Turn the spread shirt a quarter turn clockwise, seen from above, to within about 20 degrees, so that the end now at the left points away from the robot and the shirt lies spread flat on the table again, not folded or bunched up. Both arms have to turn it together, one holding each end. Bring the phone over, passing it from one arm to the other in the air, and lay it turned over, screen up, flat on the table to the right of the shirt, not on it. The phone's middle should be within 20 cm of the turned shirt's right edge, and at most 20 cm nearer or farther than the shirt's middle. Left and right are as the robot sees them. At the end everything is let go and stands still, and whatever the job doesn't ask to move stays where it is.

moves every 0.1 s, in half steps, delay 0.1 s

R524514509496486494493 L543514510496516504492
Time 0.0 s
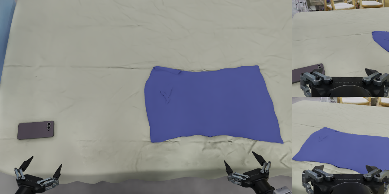C570 R581739288476561576596501529103e577702142 L417741283522556580596500474104e431704138

R547526520491470488493 L583528520492532508492
R575536529489462482486e663464571 L616536531490544510486e382498545
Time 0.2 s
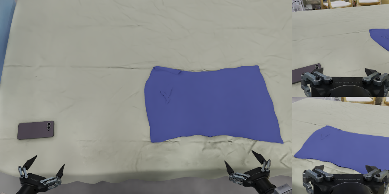C570 R582741289472563572593500536100e584701144 L422743285526558577594502467100e427704139

R581542530487456481490e664446585 L628540532491548512490e365504572
R587548526483454479485 L631544530489550515485
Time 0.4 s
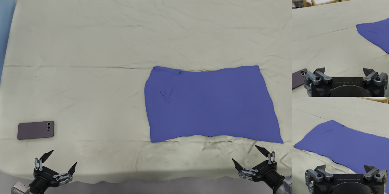C570 R588744292465568565586496551093e601697152 L434746288535562571588505452092e415704145

R589546528483456479489 L631542530489552515489
R585546530485454479484 L630540534489552515484
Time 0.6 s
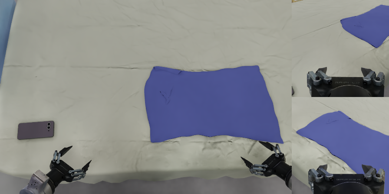C570 R596748295460574555575492565084e615691162 L447751291543567561578507437083e401705157

R585548530485454479489 L628542534489552515489
R587548528483454479485 L619552527489554521485e362410775
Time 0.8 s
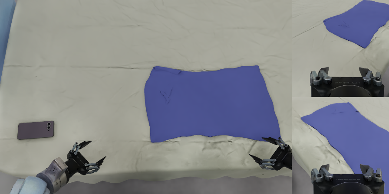C570 R603753298457579544562491578075e626684175 L461754295551570550565507424074e385702176

R587546528483456479490 L620552531489554521490
R587544528485456479485 L626554536487558521485e486430799
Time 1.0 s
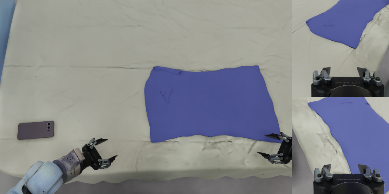C570 R611757301456584531546491588067e634676189 L473758296555574539552506415066e374696198

R589544526483456479489 L632560544487564527489e530426817
R595542524483460477485 L636566552487568531485e573430819
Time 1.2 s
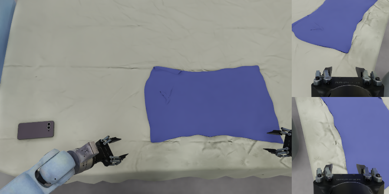C570 R617761303458588521531493595058e639668202 L484761298559575530541504409058e373694216

R586542532485454479490e471614609 L639570556489572533490e612438805
R572530547489456482490e469594614 L611562557493562532490e620438755
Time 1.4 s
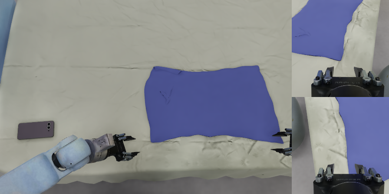C570 R625766302462592511519496598050e638672210 L496765299560578516525501403049e378692238

R560520547491466484494e471558607 L575546557497546528494e610444681
R534506533498484492500 L524520541501518514500
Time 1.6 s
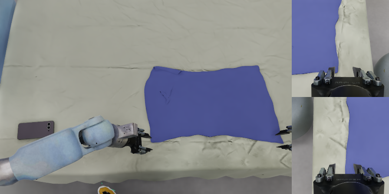C570 R631769306466594502504500600045e636680219 L508770303554584501503499400044e389688259

R513498511 L497510516
R504500500 L494506502
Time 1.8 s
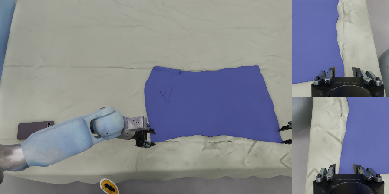C570 R633770309468595500500500600043e634682224 L510771307551586499499500400042e394685267

L496502500
hold
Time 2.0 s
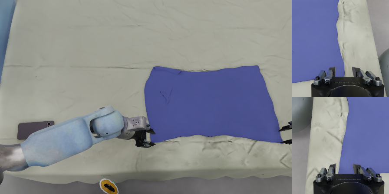C570 R634770309468595500500500600043e634682225 L510772307551586499499500400042e394685267

hold
hold
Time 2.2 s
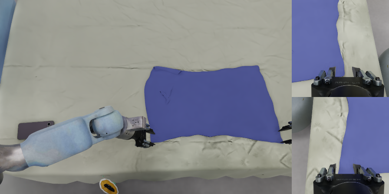C570 R634770309468595500500500600043e634682225 L510772307551586499499500400042e394685267

hold
R492526498 L514526501
R484554497 L528552501
R482558491 L530554493
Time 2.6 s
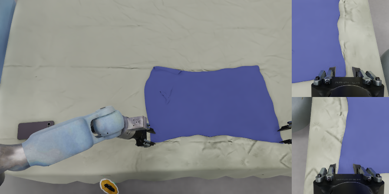C570 R633773309468595501500499600043e634683225 L511775307551586500499500400042e395687267

R488542493e500496506 L520542495
R496522498e504484506 L512524499e515490517
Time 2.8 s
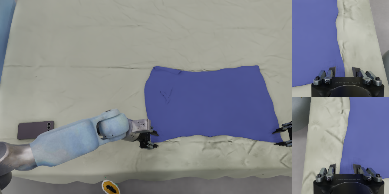C570 R631778308468595500500500600043e633685225 L514780307551586499499500400042e398689268

R498510496 L506514498e509478520
R498506496498502500460 L498510496500502502460
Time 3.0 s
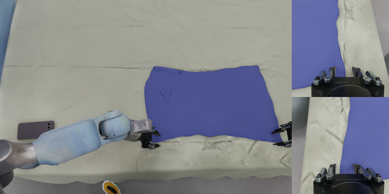C570 R631780308468595500500500600042e634683226 L515781307552586500500500400042e399688269

R498504496498502500460 L498508496500500502460
R500506494498500500469 L500508492500500502469
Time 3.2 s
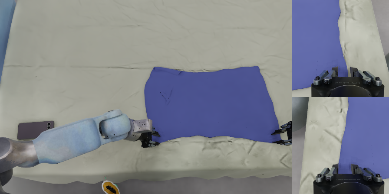C570 R631779309468595501500500600021e634683226 L515781307552586500499500400021e399687270

R498506496500500500489 L496508496500500502488
R500504498500500500492 L498506496498500502491
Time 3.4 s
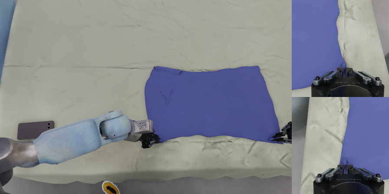C570 R630780308468595500501500600009e634683226 L515781307551586500499501400009e400687270

R500502498500500500492 L498504496498500502491
R500502498500500500492 L498504498500500500491
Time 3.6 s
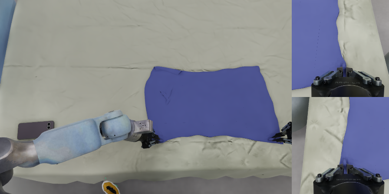C570 R630780308468595500500500600009e634683226 L515782307551586500499500400009e400687270

hold
hold
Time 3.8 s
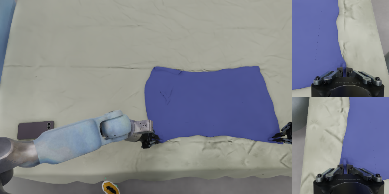C570 R630780308468595500501500600009e634683226 L515782307551586500499500400009e400687270

hold
hold
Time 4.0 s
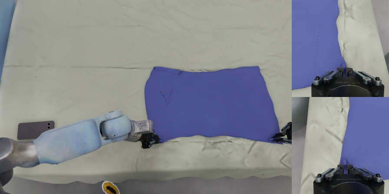C570 R630780308468595500501500600009e634683226 L515782307551586500499500400009e400687270

R476498497500506500492 L475498525500508506491
R452496494500514500492 L450496550501514512491
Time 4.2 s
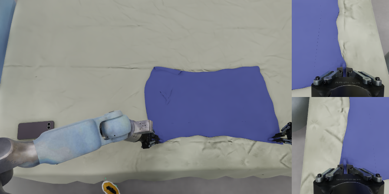C570 R630780308468595500502500600009e634683225 L515782307551586499498500400009e400686271

R422494492500518500492 L426496589505520520491
R407492488500522500492 L415496608507524522491
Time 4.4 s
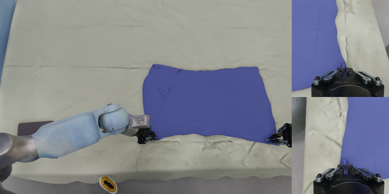C570 R624780307469595502508501600009e635680222 L509782312547588495491499400009e401682274

R395492489502524502492 L411494622509526524491
R389494487502524502492 L414496624511526524491
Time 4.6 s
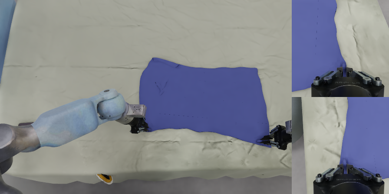C570 R615780306469595505518501598009e637677218 L501781322539592492481500402009e404676278

R385496485500524500492 L420496628513528523491
R381496485500526500492 L422496628513530525491
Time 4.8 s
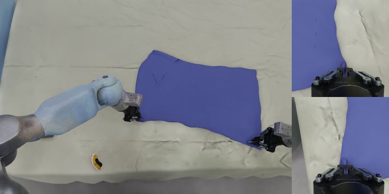C570 R605780305470595509528500596009e638674215 L493781333531595492470502405009e410671283

R371494484500528502492 L428496631515530525491
R365494480500528502492 L432496633517532525491e581502528
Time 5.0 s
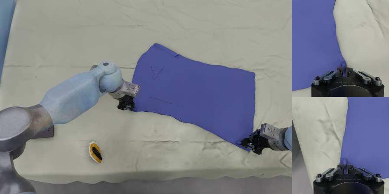C570 R594780304472595512539500592009e638673214 L486781345522597493458503409009e417669286

R359494480502528502492 L440494631519534525491e583512522
R357494478502530502492 L448496626521534521491
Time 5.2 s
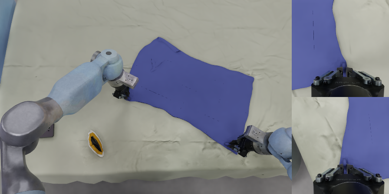C570 R582780303473595515550500587009e638674213 L479781358512599497446504416010e425669289

R355494479500532504492 L459496618523534521491
R359494476500538498492e496422634 L469498610523534519491
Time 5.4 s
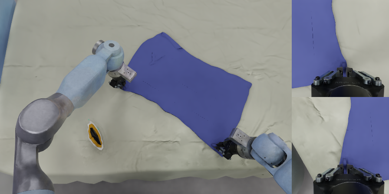C570 R569779302472594518557500582009e637675216 L474781370504600503435505424010e434670291

R350498469498548496492e481452649 L479496603525536519491
R338498457496552492492e461498652 L482496593525534517491
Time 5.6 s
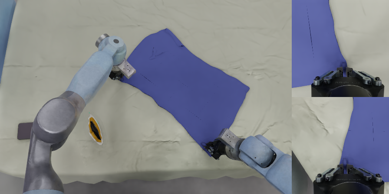C570 R558779302471593522563501577009e637672224 L472781381498599512425506434010e443672292

R336500449494552490492e441540655 L494498578525536515490
R335500447493552488492e417576654 L503502568525536511490
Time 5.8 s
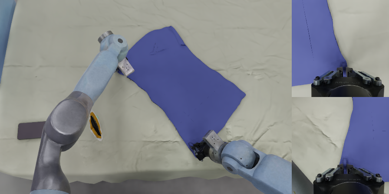C570 R545779301473593526573502568009e635673234 L470780391493597523416507446010e448674292

R335500447491550488492e391604649 L515504557524536509490
R331500446492546490492e364624638 L520504547524536509490
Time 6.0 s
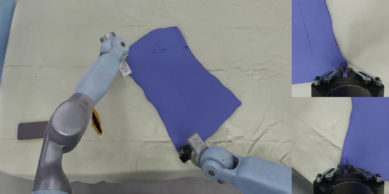C570 R532779300479593529583502556009e628679245 L470780398493594533410508458010e448675291

R330498452494544494492e343630617 L524504535526538507490
R336498459496540498492e334622588 L525502527526540505490e444502497
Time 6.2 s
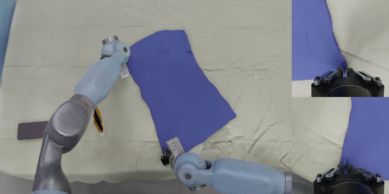C570 R517779296487594530591500541009e616690257 L471780403495590544405509471010e446676291

R369500476498530502492 L525502515522536503490e446506494
R397506483498526502492 L530504509520528497490
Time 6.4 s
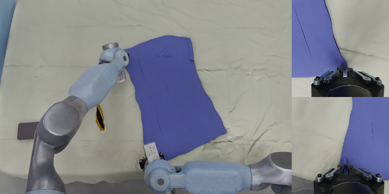C570 R502779292491595531596500528009e599702265 L473780406499585552401508485010e441676291

R421506486498520500492 L528502501516522499490
R435504489498514500492e417474566 L522504497512518499490
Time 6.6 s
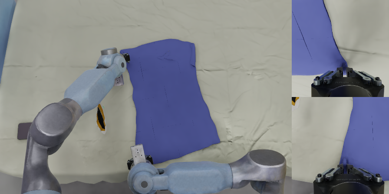C570 R492779291494595532598500519009e588706269 L475780407504581558401509495010e437676290

R470502495 L516500497506510498490
R490502498 L510500496
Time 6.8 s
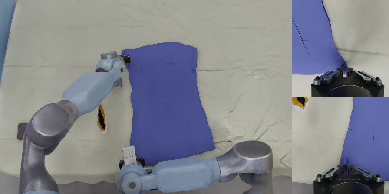C570 R487779290495595532599500515009e581705274 L476781407507579561400509500010e435676290

L510500498
L510500498
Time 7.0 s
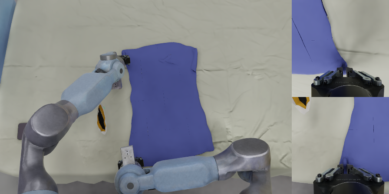C570 R487780290495595532599500515009e580704275 L476781407508578562400509501010e434676290

L510500498
L510498498
L508498498
L508498498
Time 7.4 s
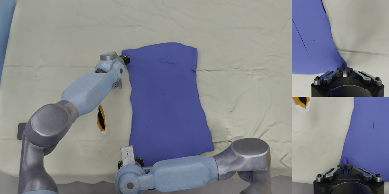C570 R487780290495595531599500515009e580704275 L476781407508579561400509501010e434676290

L508500498
L506500498
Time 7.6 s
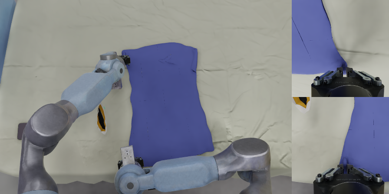C570 R487780290495595531599500515009e580704276 L476781407508579561400509501010e434676290

L506500498
L504500500
hold
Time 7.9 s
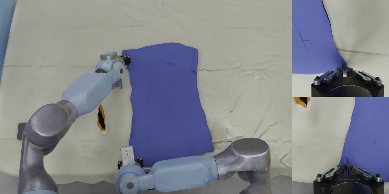C570 R486780290495595531599500515009e580704276 L477781407508579561400509501010e434676290

hold
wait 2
R502462502502500502521 L497464486500502500520
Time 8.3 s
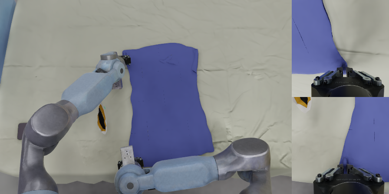C570 R486780290495595531599500515009e580703276 L477781407508579561400509501010e434676290

R504426504502500504521 L493430474500504502520
R517410531505502522527e563404531 L452426450500518504526
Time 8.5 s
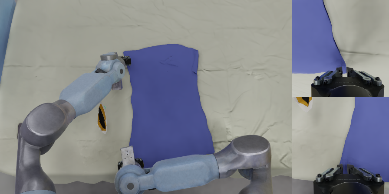C570 R486776289494595530599501515018e581699278 L477778404509579560400509502018e430672290

R538420546508506536515e625418484 L419444430498534506515
R554432550508508540517 L384472411496540510516
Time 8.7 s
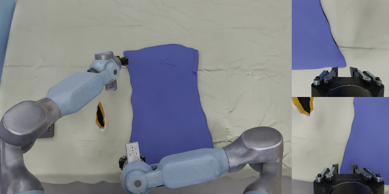C570 R488768293485594532598511515034e588690280 L473771399513579559401508512033e419665288

R548434546508508544511 L388478411496542510511e375450436
R550436550506508544516 L392480411496542510515e389458431
